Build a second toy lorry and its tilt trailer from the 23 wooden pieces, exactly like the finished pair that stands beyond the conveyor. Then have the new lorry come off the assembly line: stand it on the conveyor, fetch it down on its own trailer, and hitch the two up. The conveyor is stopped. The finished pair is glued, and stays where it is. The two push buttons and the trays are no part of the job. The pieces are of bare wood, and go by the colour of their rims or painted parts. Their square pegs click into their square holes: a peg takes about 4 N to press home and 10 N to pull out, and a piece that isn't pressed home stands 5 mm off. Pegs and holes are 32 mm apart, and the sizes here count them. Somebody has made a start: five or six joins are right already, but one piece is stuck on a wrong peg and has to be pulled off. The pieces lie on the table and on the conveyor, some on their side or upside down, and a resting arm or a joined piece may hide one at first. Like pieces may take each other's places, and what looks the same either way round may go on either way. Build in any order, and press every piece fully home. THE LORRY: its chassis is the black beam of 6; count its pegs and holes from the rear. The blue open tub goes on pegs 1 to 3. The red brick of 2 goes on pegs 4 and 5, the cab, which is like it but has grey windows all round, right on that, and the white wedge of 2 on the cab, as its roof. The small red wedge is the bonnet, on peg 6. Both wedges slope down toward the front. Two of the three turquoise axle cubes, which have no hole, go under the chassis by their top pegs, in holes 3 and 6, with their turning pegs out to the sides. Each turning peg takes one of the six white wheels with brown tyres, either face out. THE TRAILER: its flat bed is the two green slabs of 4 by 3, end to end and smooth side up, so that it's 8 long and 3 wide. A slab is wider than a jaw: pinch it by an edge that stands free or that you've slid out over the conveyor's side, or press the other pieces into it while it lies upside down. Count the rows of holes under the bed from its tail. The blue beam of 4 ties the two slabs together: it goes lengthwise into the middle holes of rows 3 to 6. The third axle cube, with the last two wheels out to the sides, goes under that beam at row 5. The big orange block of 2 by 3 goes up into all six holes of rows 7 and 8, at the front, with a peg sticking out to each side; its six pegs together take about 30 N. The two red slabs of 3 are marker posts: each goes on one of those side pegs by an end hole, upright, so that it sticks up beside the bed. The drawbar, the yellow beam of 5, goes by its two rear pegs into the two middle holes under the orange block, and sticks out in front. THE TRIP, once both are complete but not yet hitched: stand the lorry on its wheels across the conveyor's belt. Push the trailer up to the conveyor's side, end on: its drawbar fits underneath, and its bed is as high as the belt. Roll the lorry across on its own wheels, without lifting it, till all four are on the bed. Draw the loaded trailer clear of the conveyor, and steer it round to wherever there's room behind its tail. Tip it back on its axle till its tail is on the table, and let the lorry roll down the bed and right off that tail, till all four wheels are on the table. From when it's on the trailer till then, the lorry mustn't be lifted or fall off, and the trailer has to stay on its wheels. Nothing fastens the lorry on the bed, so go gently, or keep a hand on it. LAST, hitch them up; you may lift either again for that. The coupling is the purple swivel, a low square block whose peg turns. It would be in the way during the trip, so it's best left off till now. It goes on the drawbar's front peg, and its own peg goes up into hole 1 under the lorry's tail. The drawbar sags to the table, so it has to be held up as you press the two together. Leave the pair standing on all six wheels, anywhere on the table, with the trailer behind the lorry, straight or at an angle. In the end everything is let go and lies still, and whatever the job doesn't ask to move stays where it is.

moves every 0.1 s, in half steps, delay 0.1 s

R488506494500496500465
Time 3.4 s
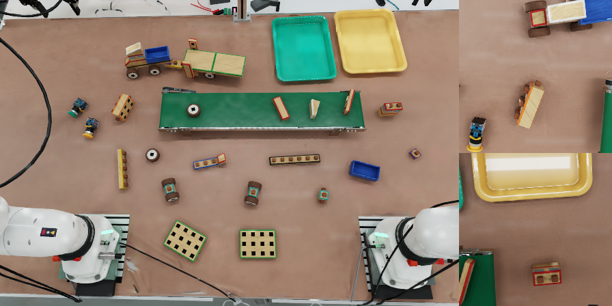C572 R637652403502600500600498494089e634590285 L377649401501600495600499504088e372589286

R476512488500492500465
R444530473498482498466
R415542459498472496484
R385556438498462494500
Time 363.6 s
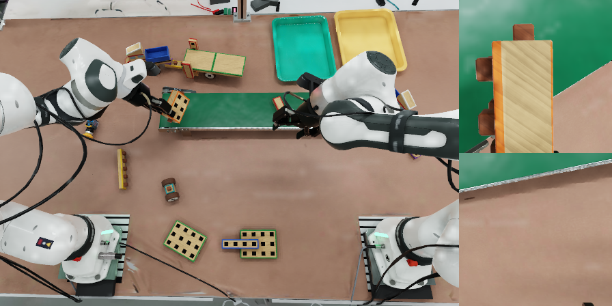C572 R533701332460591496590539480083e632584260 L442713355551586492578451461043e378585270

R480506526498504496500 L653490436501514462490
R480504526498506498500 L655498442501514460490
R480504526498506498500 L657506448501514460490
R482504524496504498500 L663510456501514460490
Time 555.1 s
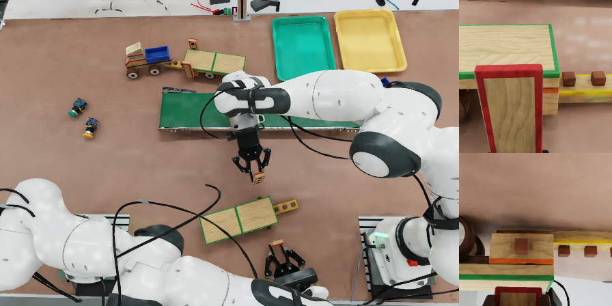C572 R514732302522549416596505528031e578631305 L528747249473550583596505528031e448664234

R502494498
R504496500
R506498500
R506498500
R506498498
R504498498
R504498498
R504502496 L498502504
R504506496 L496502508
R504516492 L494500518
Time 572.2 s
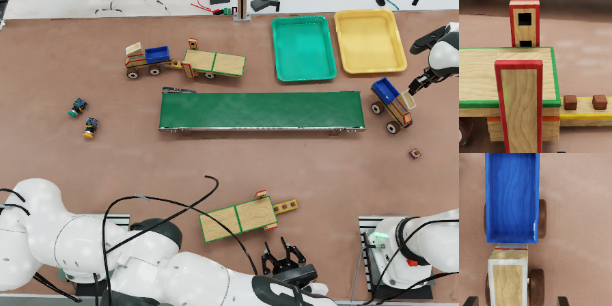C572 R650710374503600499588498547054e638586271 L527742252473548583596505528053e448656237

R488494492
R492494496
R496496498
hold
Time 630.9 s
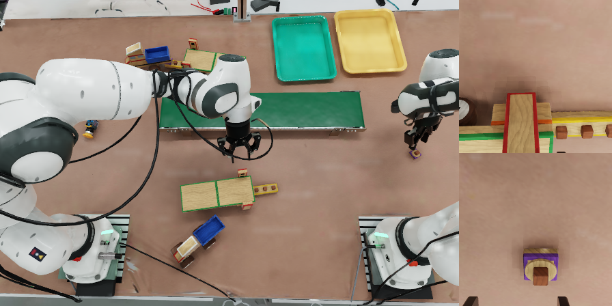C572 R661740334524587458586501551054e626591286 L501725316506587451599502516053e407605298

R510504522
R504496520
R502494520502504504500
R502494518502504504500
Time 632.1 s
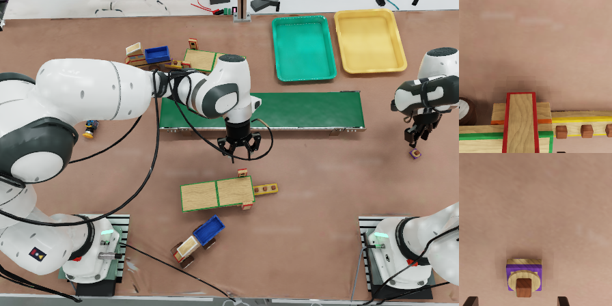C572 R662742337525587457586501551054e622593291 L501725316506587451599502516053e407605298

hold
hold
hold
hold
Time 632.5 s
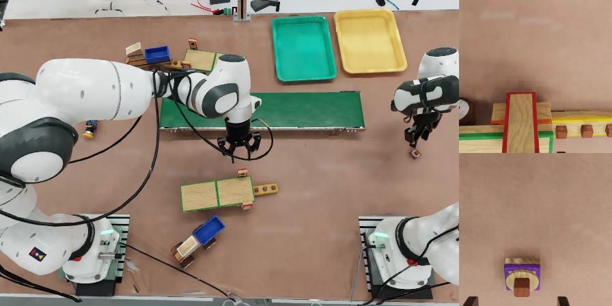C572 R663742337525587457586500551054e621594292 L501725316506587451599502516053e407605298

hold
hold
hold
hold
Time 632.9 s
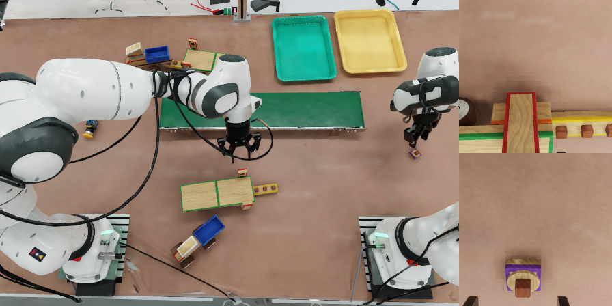C572 R663742337525587457586500551054e621594292 L501725316506587451599502516053e407605298

R502504496
R504510494
R506520490
R510530484
R514542480
R516552476500498500500
R516554474
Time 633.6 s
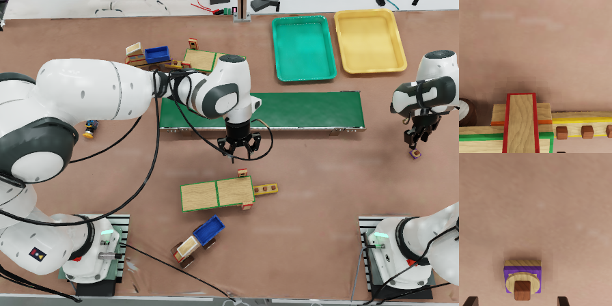C572 R664744336526586456586500551054e619595294 L501725316506587451599502515053e407606298

R514552476
R512546480
R510542482
R506534486
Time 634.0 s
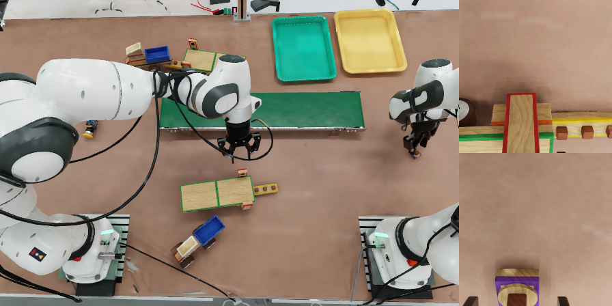C572 R666750333527585455586500551054e616598298 L501725316506587451599502516053e407606298

R502528486
R500522490504498504500
R498518492504498504500
R496514494504500504500
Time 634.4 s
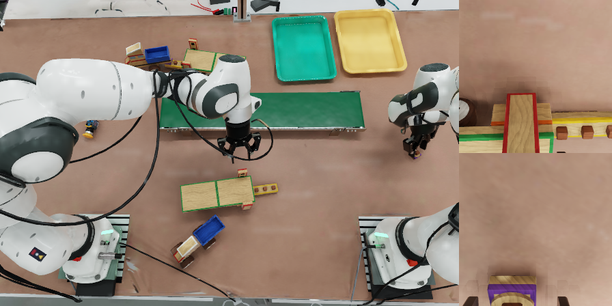C572 R667753332527585455586500552054e615600300 L501725316506587451599502516053e407606298

R496514494504500504500
R496512494504500504500
R496512494504500504500
R496510494
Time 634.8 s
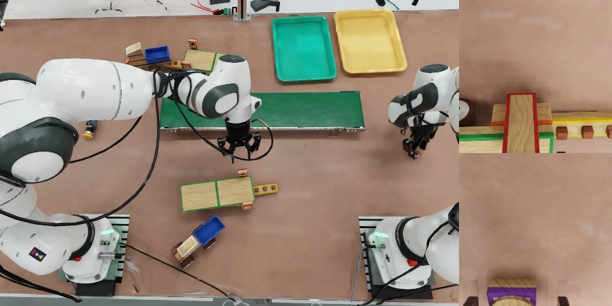C572 R667754332527586456585500552054e615600301 L501725316506587451599502516053e407606298

R496506494
R496500498
R496498500
R496496502
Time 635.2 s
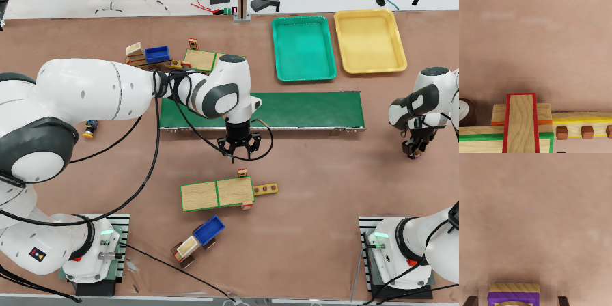C572 R667755331526586456586500552054e616600301 L501725316506587451599502516053e407606298

R496496502
R496496502
R496496500
R496496500
R496496500
R496496500
R496496500
R496496500
R498498498
R500498496
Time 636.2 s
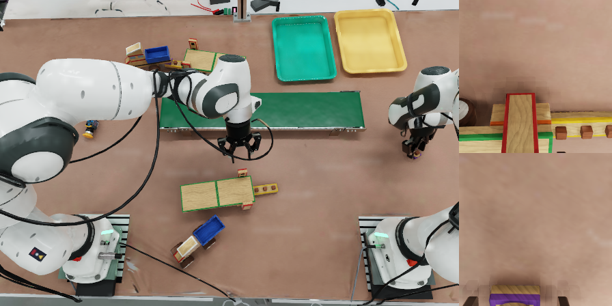C572 R667755331526587457585500552054e616600301 L501725316506587451599502516053e407606298

R500498496
hold
hold
hold
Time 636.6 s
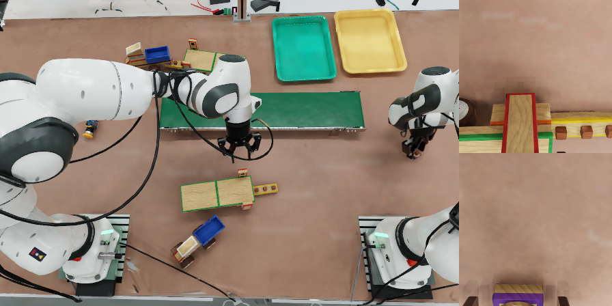C572 R666755331526587457586500552054e617600300 L501725316506587451599502516053e407606298

hold
R502498500500500500460 L492496506504500502500
R502498500500500500460 L486494514510500502500
R502498500500500500460 L468484532524500502500
R502498500500500500465 L451472547536500502500
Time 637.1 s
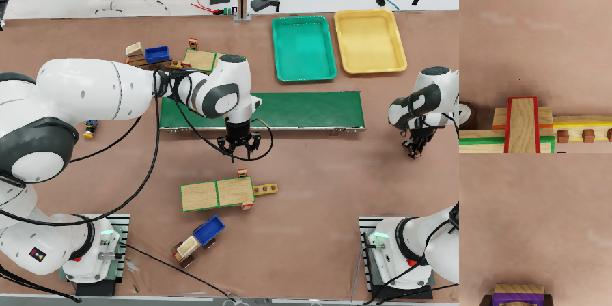C572 R666755331525587457586500552033e617600300 L500725318505588453599503515053e406605297

R502498498500500500470 L423456565550500505500
R504498498500500500470 L397442575562500507500
R504490498500500500470 L387438568562498507500
R502482500 L389440557558498507500
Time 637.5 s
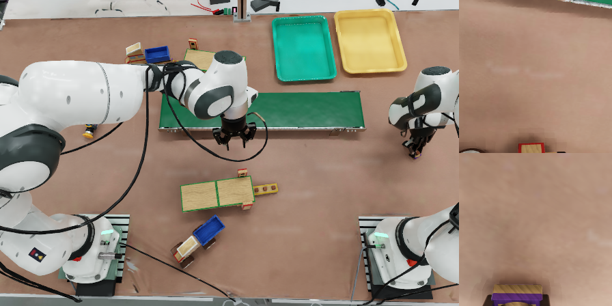C572 R666755331525587457586501552031e617599300 L495722330503597474599501515053e403600292

R496464500500498500490 L405454537544498505500
R488448500 L422468521534498504500
R456440493502492500490 L442482507520498502500
R428438487504488500490 L456492499512498502500
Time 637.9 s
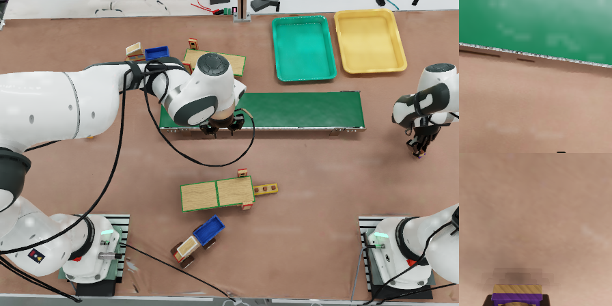C572 R668750331527586456585501553031e619597296 L485716337500600496599501516053e397593282

R382452474504478502490 L466496496506500500500
R348464466504472504490 L470496496
R329476460504466504490 L472494496
R323482458504462504490 L472492496
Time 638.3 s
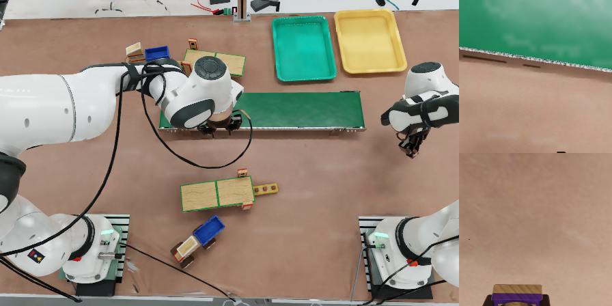C572 R650742327532586461575502566031e626589283 L484716337500600499599500516053e396592280

R323484458504462502490 L474492496
R327484460504462500490 L480492494
R332484462504460500490 L488494494
R334484462504460498490 L496498496
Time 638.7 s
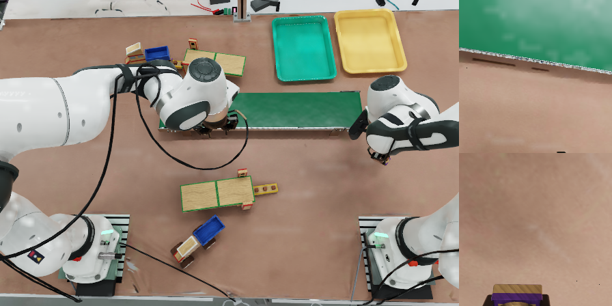C572 R626740321537588469561503579031e629587275 L481715337500600500599500516053e394591278

R333486460504462500490
R329486456502464500490 L504504500
R327484458502466500490 L506506502
R325484462502466498490 L506504502
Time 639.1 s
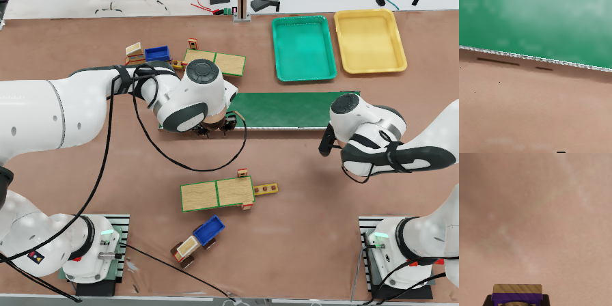C572 R601738315541589480541501591031e625586272 L480714337499600501599500516053e393590277

R322488464500466496490 L506504502
R322496464500464494490 L506504500
R322506466500464492490 L506504500
R320514464500462492490 L506504500
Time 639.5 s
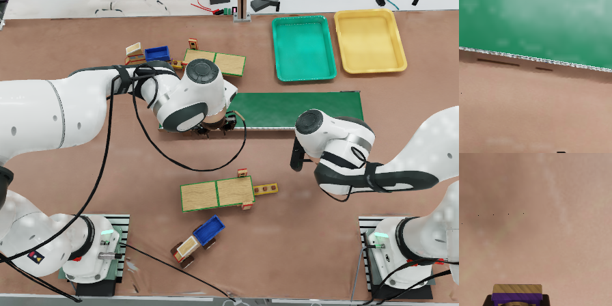C572 R576732309542590490522500598031e619587268 L480714337499600501599500516053e393590277

R319518462498460492490 L506504500
R317520458498460492490 L506504500
R329524460496462492490 L506504500
R343526460496466492490 L506504500
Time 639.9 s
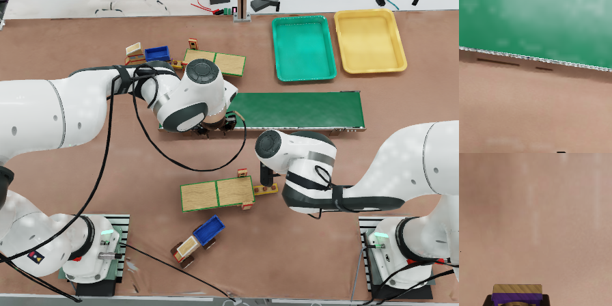C572 R551729304542591502501498600031e606589266 L480715337500600501599500515053e393590277

R378530464496476492490 L506502502
R408534469494484492490 L506500502
R442536473494490492490 L504498502
R464536478494496492490 L504498502
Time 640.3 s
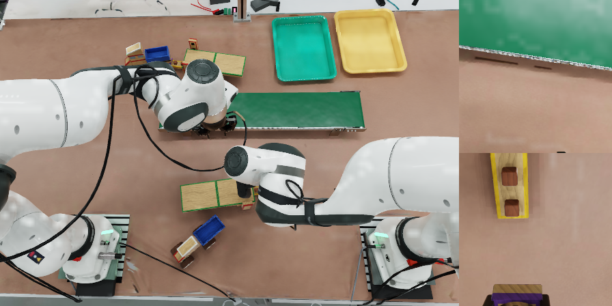C572 R535727302542590509487496599031e596593264 L480715337500600500599500516053e394590278

R478536476494498494490
R482534476492500494490
R482534474492500494490
R482534474494500494490
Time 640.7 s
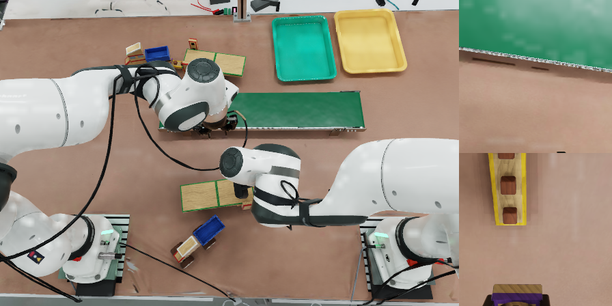C572 R533728301543590509486497599031e594595264 L481715337500600500599500516053e394591278

R484532478496500494490
R490530484498500494490
R498524492
R502514498
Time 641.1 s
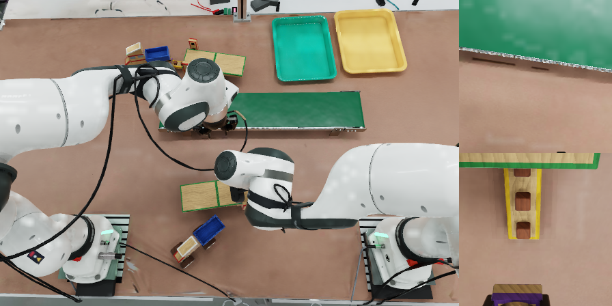C572 R531731299544589507486499599031e591596264 L481715337500600500599500516053e394591278

R504504502
R504494502
R504490502
R504490502
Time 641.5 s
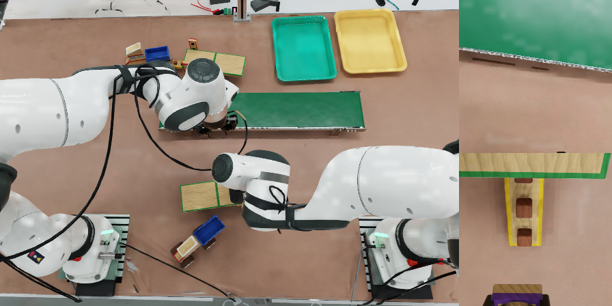C572 R531733299546589507486499599031e588598263 L481715337500600500599500516053e394591278

R504492500
R506492500
R506492500
R506494498
R506496498
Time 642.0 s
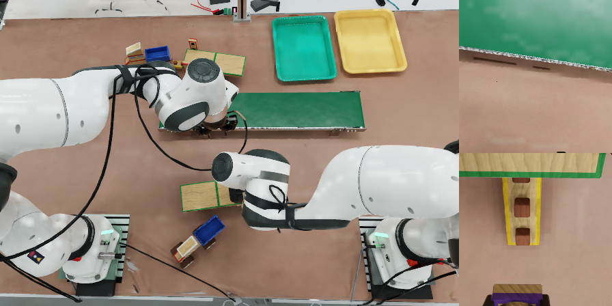C572 R531732299545589507486499599031e588598264 L481715337500600500599500516053e394591278

R506498498
R506500498
R506502498
R504502498
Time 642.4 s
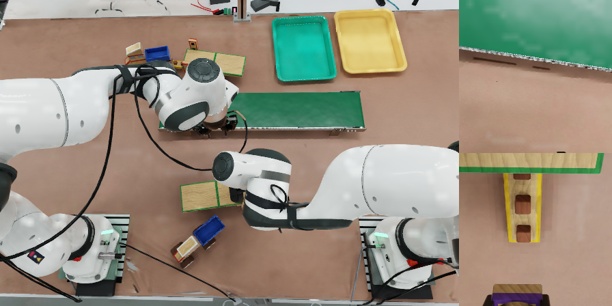C572 R531732299545589507486499599031e589597264 L481715337500600500599500516053e394591278

hold
hold
R496502502
R496502502
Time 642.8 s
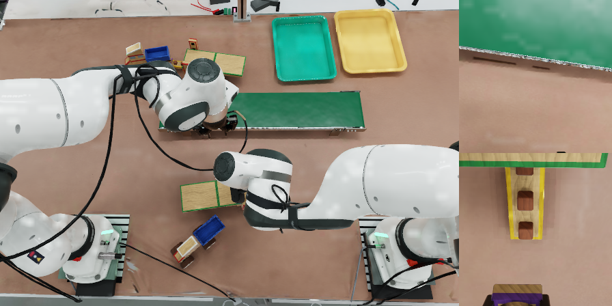C572 R532732298545589507486499599031e590597264 L481715337500600500599500516053e394591278

R496502502
R496502502
R496502502
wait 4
R500506500
R500510500
R498524500
R498536500
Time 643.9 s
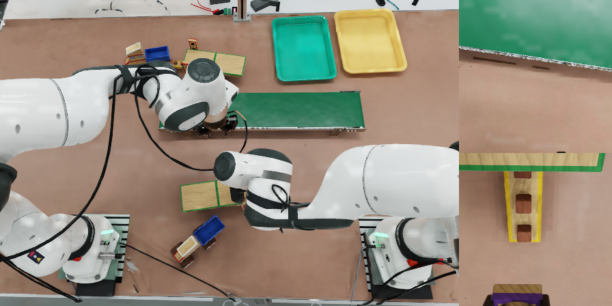C572 R531732299544589507486499599031e589597264 L481715337500600500599500516053e394591278

R496552502
R496566502
R494570502498500496490
R494568502
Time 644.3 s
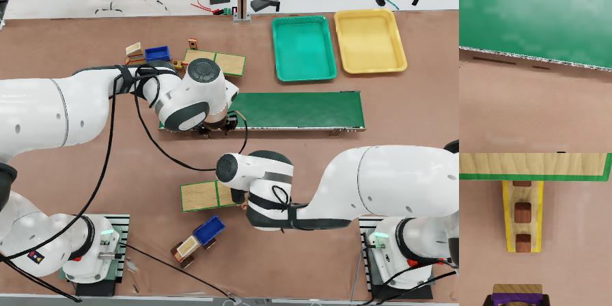C572 R531736299544590507486499599031e588598264 L481715337500600500599500516053e394591278

R492558502
R490548502
R486538502
R486530502
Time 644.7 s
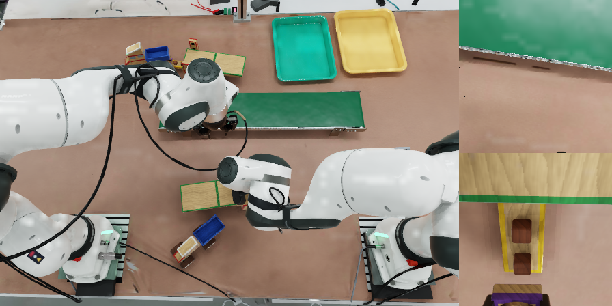C572 R532743299544589507486500599031e584601264 L481715337500600500599500516053e394591278

R484524502
R486522502
R486520502
R486518502
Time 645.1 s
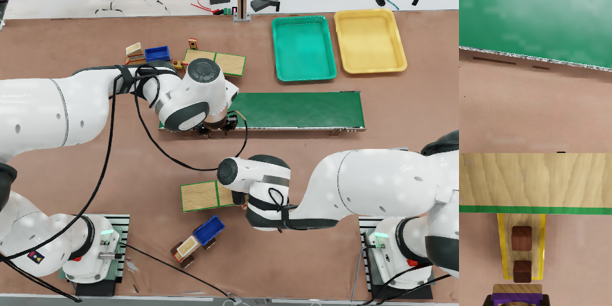C572 R532745299544589507486500599031e583602265 L481715337500600500599500516053e394591278

R486518502
R486518502
R488516502
R492512502
R498506502
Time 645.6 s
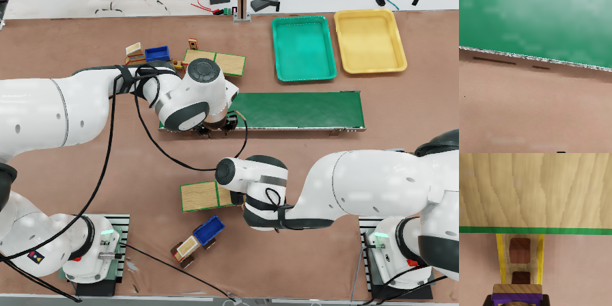C572 R531747299545589506486500599030e581603265 L481715337500600500599500516053e394591278

hold
R504494500
R504494498
R506494498
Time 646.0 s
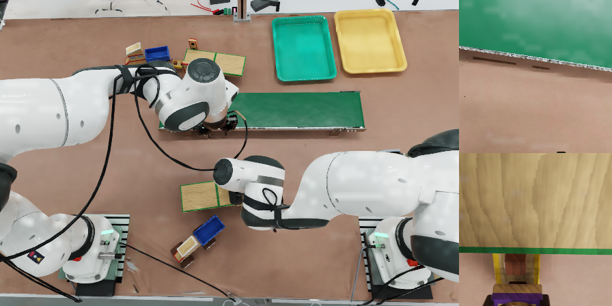C572 R530748299545589507486500599031e580604265 L481715337500600500599500516053e394591278

R504494498
R504494498
R502494498
R502494498
R502494498
R502500498
R502506498
R502510496
R502514498
R502514498
R502514500
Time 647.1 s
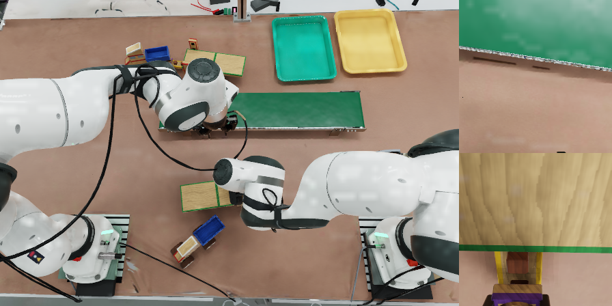C572 R530748299546589506486500599030e580604265 L481715337500600500599500516053e394591278

R502514500
R502514500
R502514500
R500514500
R500514500
R500514500
R500514500
R500514500
R500514500
R500514500
R500514500
R502512500
R502510500
R502504500
R502498500
R502490500
R502482500
R502476500
R504470498
R504468498
R504466498
R504466498
R504466498
R504466498
R504466498
R504468498
R506474498
R506486500
R506496502
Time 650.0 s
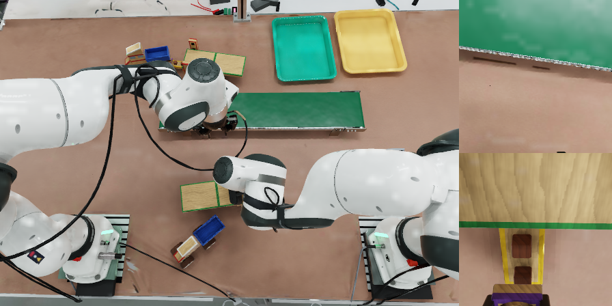C572 R530744298545589506486501599030e582602265 L481715337500600500599500516053e394591278

R504504502
R500508504
R498506506
R496506506
